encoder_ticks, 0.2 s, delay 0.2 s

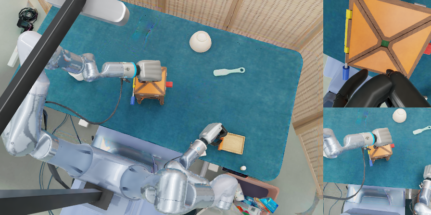R joints 12 -106 13 -95 -49 91 -115, 306 -378 58, 5 -49 -87, 100 10 0, 15, tips -19 92 112, -40 105 142, -39 76 93, -50 75 74, -64 75 60. L joints -116 -66 26 -104 47 35 13, 397 4 213, -17 4 -98, 48 -87 -12, 27, tips 11 94 120, 34 114 148, 30 72 85, 43 78 70, 57 75 56. Camera 7 -193 1224, 28 10 -95, 34 -94 0
2188,839,2196,965,1488,3083,740,15,-19,92,112,-40,105,142,-39,76,93,-50,75,74,-64,75,60,723,1303,2346,864,2582,2451,2201,27,11,94,120,34,114,148,30,72,85,43,78,70,57,75,56

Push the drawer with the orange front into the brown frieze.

2188,839,2196,965,1488,3083,740,18,-19,92,111,-40,105,142,-39,76,93,-50,75,74,-64,75,60,717,1264,2361,866,2542,2491,2245,32,11,94,120,34,114,148,30,72,85,43,79,70,57,75,56
